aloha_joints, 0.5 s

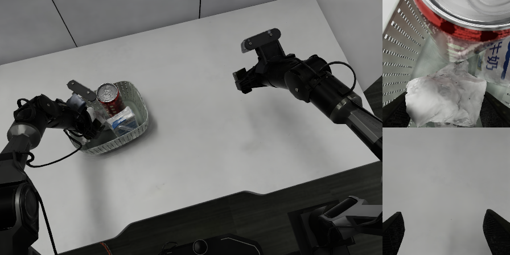R joints 16 85 -61 -3 35 2, 375 -203 221, 58 16 -80, 26 -96 0, 73. L joints -5 110 -69 -26 40 68, 400 213 77, 21 -29 -93, -80 -60 0, 63. Camera 20 31 933, 33 -8 -94, -24 -97 0
[-0.089, 1.918, -1.207, -0.452, 0.702, 1.185, 0.63, 0.288, 1.481, -1.071, -0.055, 0.614, 0.041, 0.73]

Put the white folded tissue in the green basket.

[-0.086, 1.922, -1.204, -0.455, 0.702, 1.189, 0.60, 0.288, 1.481, -1.071, -0.055, 0.614, 0.041, 0.74]
